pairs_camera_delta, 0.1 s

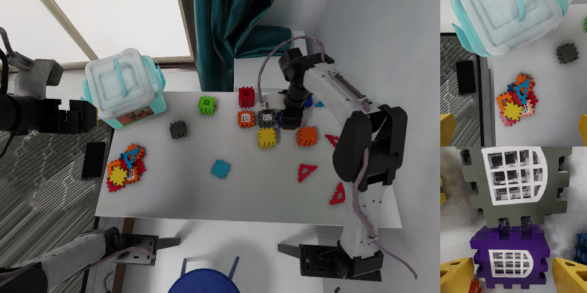R 224 -101 764, 4 37 93, 7 -93 36, 60. L -324 -68 481, 7 -12 99, 100 6 -6, 94. Camera 719, -4 -36 -93

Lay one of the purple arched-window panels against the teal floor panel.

R: position x=+0 y=+0 z=+0 grip=-32 | L: position x=+0 y=+0 z=+0
